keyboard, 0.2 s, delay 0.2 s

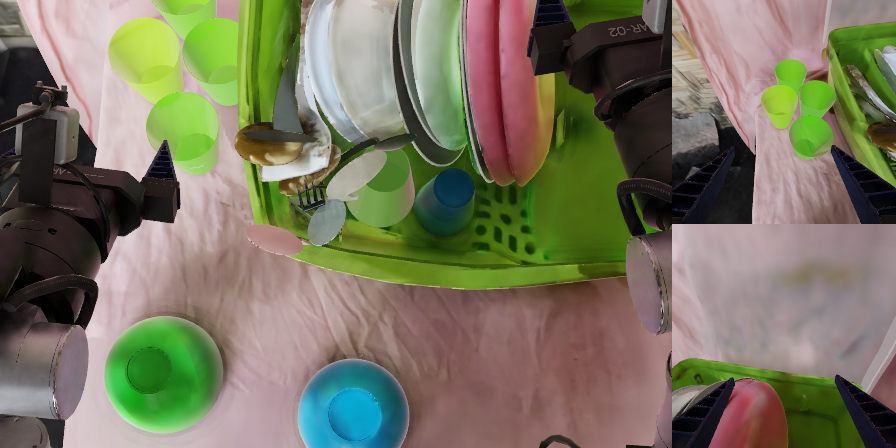R 224 651 361, -14 26 96, 99 -4 16, 103. L -214 789 255, 11 58 81, 99 0 -14, 103. Camera 974, 0 98 22, 100 0 0

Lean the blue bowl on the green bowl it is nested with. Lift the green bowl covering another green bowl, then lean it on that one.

R> a8 f2 s11 k5 q3 j2 L> f1 s6 k3 q1 l3
